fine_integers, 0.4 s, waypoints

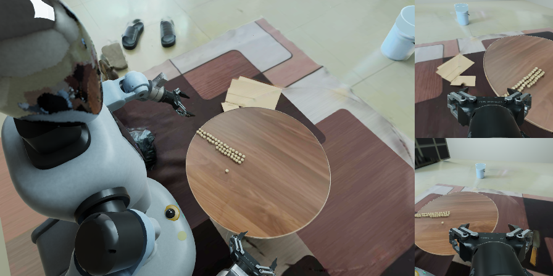R 307 -323 266, 79 23 -57, 27 -96 -1, 104. L 430 325 104, 68 -21 -70, -27 -96 2, 104. Camera 83 -387 1152, 26 44 -86, 86 -51 0
30663,-32271,26602,-26434,-3587,-13828,10360,43021,32466,10446,27631,-3644,11512,10360

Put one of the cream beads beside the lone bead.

30663,-32271,26602,-26434,-3587,-13828,10360,42764,30472,9321,29308,-5205,6977,10360
